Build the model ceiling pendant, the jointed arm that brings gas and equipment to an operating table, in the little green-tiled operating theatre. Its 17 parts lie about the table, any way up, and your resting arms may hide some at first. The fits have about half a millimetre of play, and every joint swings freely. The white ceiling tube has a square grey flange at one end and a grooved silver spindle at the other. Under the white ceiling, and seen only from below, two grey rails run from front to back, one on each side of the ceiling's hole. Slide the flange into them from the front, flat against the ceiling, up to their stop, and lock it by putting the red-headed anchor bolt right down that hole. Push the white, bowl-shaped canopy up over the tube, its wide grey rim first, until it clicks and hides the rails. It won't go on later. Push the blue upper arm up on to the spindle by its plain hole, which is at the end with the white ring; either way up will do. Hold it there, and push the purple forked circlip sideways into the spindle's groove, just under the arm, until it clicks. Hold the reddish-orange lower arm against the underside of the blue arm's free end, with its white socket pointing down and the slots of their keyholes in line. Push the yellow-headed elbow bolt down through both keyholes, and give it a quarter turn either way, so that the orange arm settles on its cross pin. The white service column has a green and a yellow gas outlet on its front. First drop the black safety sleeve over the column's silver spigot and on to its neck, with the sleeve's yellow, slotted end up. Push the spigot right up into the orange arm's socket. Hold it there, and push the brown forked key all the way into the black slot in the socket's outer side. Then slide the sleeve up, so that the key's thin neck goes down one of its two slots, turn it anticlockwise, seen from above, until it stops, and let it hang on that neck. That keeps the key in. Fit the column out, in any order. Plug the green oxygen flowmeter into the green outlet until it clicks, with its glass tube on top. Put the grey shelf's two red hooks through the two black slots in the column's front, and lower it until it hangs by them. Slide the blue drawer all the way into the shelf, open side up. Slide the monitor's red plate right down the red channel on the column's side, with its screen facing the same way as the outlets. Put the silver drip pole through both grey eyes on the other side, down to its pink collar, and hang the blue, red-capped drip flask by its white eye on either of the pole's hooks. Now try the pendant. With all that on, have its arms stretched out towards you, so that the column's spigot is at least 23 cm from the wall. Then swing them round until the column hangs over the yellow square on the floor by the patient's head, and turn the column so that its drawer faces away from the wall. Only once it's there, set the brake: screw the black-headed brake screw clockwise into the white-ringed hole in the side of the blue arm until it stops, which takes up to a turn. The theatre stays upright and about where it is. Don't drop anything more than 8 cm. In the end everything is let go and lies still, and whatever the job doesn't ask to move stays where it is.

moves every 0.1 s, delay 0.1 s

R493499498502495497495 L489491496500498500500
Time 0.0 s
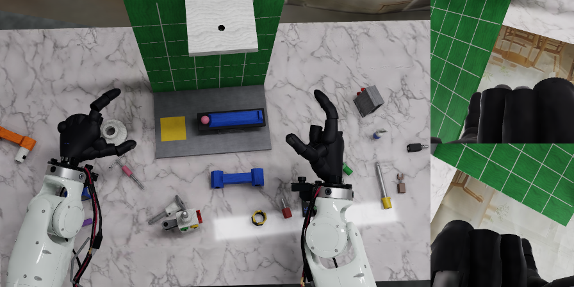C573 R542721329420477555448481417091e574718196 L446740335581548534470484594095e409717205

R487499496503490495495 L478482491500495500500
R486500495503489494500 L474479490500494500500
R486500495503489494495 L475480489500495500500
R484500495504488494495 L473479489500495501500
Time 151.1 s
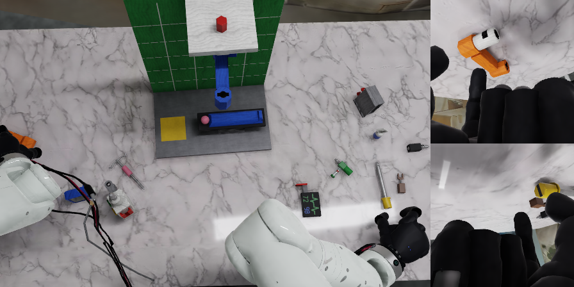C573 R606771288492567574400499490027e521686266 L385761324522592531407511534035e390650259

L484510498500501506500
L487507499501501505500
L490506500501502504500
L492505499500502503500
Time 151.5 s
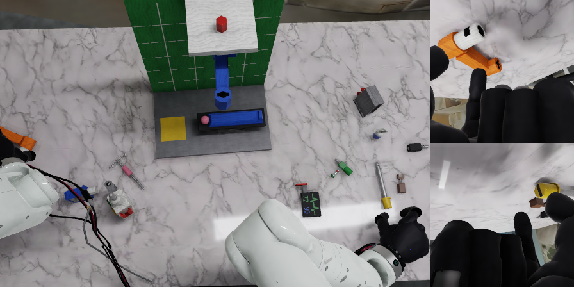C573 R606771288492567574400499490027e521686266 L379764323516594531407505535035e391653260

L493504500500501503500
L493504501
L493504500501501503500
L493504500501501503500
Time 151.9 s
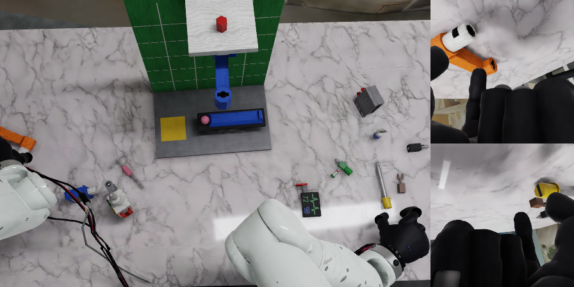C573 R606771288492567574400499490027e521686266 L377766323513594531407501536035e391655260

L496503500
hold
hold
hold
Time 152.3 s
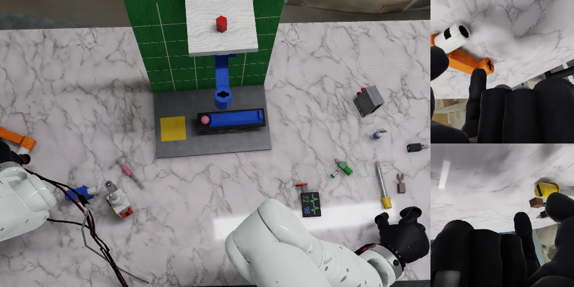C573 R606771288492567574400499490027e521687266 L376766323512594532407500537035e392657261

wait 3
R499507506499499499500 L502509503
R499512511 L503517505
R498513513 L504519505
R500507507 L502511503
R500506505 L502509503
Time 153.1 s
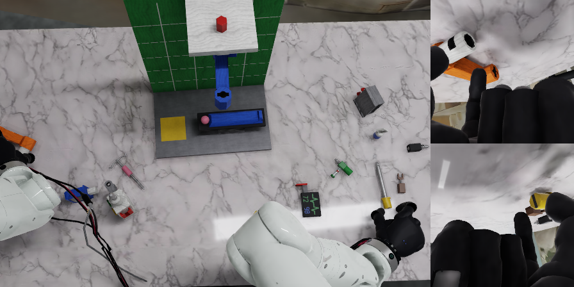C573 R605775292492568573401500490027e522688265 L376772325512594532407499537035e395661262

R501506505 L502509503
R500506506 L503510502
R500505505 L502508502
R500504504500499499500 L502507502
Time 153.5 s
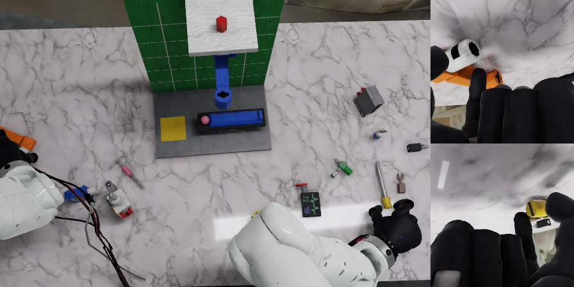C573 R605777294492568573401500490027e523689265 L377775326512594532407499537035e396664263

R501504504 L501506502
R501504504 L502507502
R501503504 L502506501
R501502502500500500470 L502504500500499499463
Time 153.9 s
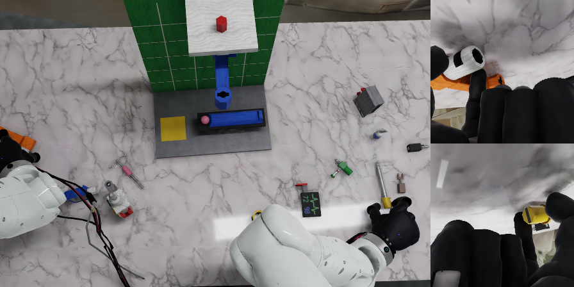C573 R605779296492568573401500489027e523690264 L377777327512594532407499537035e398666264

R501500500500500499470 L500502500500499499463
R501501498499500500488 L500501500500499499484
R501501498499500500488 L501501500500500500484
R501501499499500500488 L501501499500500500484
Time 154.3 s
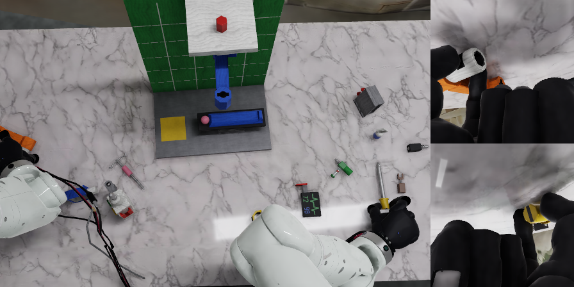C573 R605779296492567573401501489016e523690264 L377778327512594532407499536021e398666264

hold
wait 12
R501490499 L500489500
R501479499 L500478500
R500470500 L497468504
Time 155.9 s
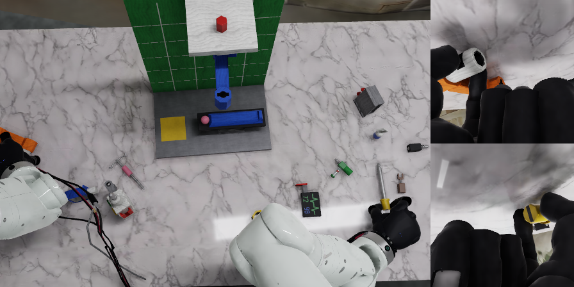C573 R605776296492569572401500489016e522688265 L378775325513594530407501536021e397664263

R500469501 L497464507
R500481501 L497476506
R500492501 L497488506
L496495504
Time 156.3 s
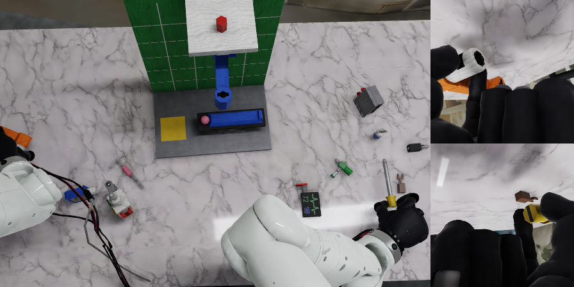C573 R605768296492568572401501489016e520683267 L378768326513594531407501536021e394657262

L496495504
L497495504
L497495504
L497496503
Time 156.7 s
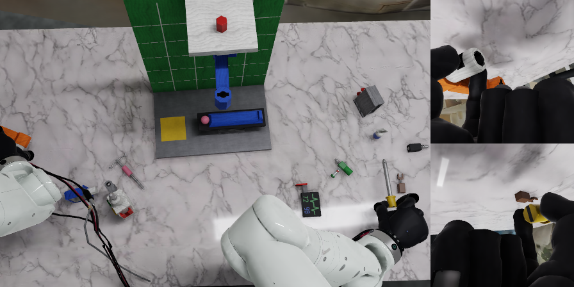C573 R605768296492568573401501489016e520683267 L378767326513594531407500536021e394657262

L498498502
L499499501
hold
hold
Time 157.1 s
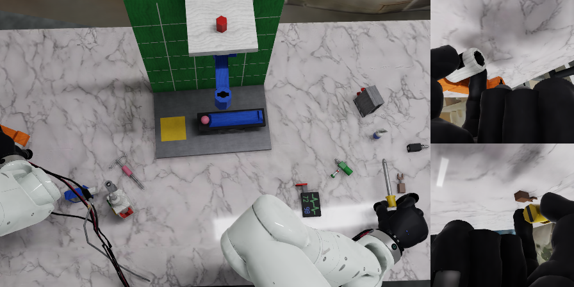C573 R605768296492568573401501489016e519679268 L377767327512594532407499536021e393654261

hold
R487485499502506505490 L516487497500507496490
R474471497504513510490 L532474493500514492490
R466464499505515512490 L541468491500516489490
R467463498505516512490 L542468491500516488490
R467464499505516512490 L545469492501515487490
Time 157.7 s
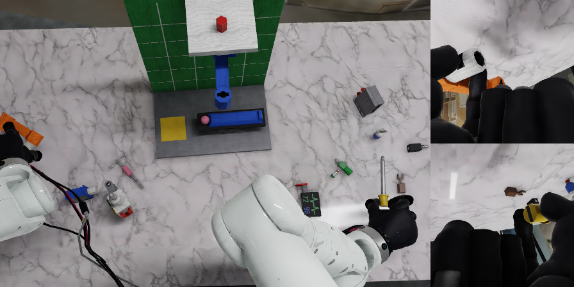C573 R594755294497563578401486508016e517660272 L393756324531591527418511556021e389645257

R468465500505515513490e510429504 L546469493502514487490
R473472501505512512490e517440503 L541475494502512488490
R480477502504510510490 L535479496502509490490
R482481501504509509490 L532482496502508491490e491493487
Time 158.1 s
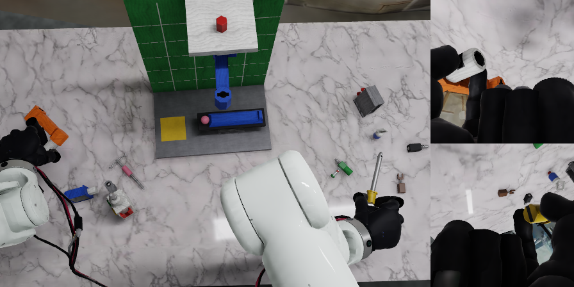C573 R584744294503558581408470524016e521637274 L409746323549584523431521570021e385636251

R488487501503505506490e521472501 L522488497502505493490e493497490
R488488502502505506490e527473501 L522488498502504492490
R488485501503508508490 L529486498503506491490
R484482504504508509490 L534483497504507490490
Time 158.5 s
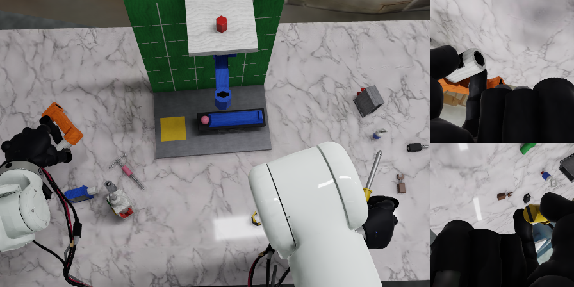C573 R579738295505555584414461531016e528625273 L419740322559577522440525576021e383635248

R490489502503506506490 L523489497502504493490
R490489503503505507490e520480495 L524488498503504493490
R489486502504507508490e525477493 L530486498504505491490
R486483504505508509490 L536484497505505489490
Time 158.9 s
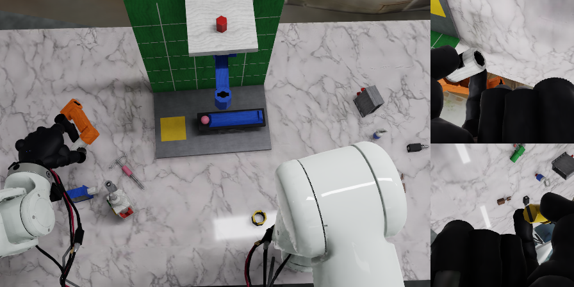C573 R575732295508551586421451537016e534616270 L430735321569569521448527581021e383635247

R490489503503505506490 L524490497503503493490e496507497
R491489503503505506490 L525492496504503492490e496510499
R490487503504507508490 L530490497505503490490
R487484505505508510490 L537489495506504488490
